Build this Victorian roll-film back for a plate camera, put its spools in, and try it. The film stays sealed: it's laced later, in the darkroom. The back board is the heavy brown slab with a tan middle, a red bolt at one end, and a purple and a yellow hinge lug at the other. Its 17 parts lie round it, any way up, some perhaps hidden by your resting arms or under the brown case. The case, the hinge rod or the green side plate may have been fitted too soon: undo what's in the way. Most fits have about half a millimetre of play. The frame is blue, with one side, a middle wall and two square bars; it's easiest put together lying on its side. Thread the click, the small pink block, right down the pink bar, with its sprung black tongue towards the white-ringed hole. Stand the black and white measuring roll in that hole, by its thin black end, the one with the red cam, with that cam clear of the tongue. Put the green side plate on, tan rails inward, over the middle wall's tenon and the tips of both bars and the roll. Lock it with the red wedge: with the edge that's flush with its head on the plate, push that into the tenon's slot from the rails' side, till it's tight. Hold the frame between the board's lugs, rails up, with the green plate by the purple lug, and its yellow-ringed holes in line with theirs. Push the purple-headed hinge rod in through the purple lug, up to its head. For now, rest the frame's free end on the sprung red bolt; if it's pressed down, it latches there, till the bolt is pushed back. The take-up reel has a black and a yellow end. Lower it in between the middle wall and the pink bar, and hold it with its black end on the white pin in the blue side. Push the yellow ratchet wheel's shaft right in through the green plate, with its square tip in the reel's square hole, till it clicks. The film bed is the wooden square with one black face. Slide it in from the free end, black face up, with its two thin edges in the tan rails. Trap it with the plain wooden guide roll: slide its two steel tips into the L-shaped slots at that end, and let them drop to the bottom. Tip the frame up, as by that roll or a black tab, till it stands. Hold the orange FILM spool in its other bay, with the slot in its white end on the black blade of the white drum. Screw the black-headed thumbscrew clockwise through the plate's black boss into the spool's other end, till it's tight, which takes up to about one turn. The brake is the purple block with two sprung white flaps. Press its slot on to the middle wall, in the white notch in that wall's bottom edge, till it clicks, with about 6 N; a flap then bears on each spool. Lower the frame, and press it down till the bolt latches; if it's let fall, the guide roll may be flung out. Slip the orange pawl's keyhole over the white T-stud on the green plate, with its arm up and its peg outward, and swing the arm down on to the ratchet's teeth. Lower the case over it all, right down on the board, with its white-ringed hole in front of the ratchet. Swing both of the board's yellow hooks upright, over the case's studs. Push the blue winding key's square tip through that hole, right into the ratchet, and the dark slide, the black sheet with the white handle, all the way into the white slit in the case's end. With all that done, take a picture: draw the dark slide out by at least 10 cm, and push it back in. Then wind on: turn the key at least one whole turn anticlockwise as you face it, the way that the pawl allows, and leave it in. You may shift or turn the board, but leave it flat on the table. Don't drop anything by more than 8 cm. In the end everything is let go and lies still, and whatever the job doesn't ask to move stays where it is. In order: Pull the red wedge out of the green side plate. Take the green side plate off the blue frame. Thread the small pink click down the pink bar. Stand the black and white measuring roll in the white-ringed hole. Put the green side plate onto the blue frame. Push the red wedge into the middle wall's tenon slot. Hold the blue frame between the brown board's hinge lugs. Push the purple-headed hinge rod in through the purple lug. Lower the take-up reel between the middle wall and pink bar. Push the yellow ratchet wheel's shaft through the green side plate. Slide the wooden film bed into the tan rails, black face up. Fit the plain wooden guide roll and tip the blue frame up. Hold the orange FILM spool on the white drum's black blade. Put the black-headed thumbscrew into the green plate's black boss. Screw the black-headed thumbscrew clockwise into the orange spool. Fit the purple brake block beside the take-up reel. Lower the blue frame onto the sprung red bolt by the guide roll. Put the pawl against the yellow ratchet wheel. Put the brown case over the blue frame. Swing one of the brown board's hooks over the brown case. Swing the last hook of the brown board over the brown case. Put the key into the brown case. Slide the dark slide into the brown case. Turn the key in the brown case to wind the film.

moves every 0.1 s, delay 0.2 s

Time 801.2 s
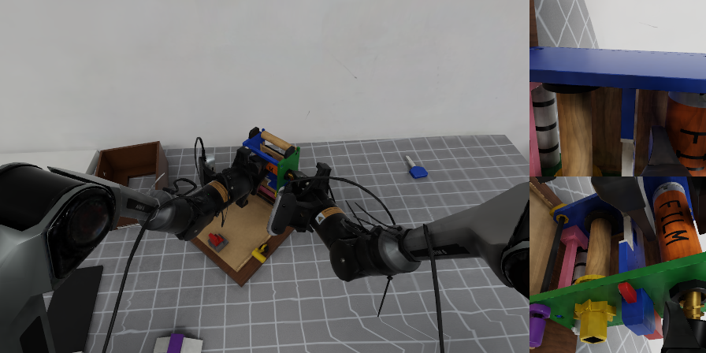C549 R511612353467527590534414538022 L496616364563520575513402516028

R498502501482498516490
R498502501483498516490
R498502501483499516490
R498502501482499515490
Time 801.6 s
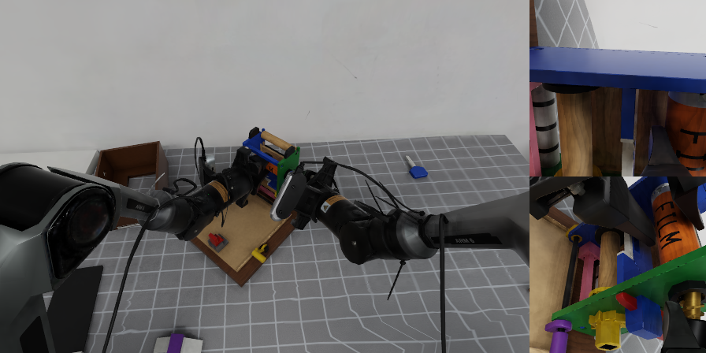C549 R511613353460538584548431554022 L496616364563520575513402516028

R498502501482499515490
R498502501482499516490
R498502501482499516490
R498502501483500515490
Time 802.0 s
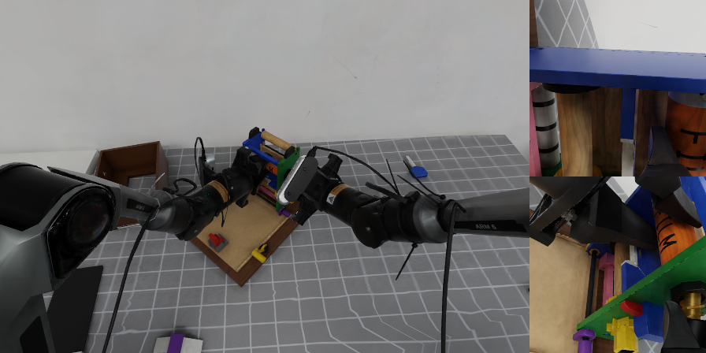C549 R511614353453546575558452566022 L496616364563520575513402516028

R498502501483500515490
R498502501484500514490
R498502501484500514490
R498502501484499514490
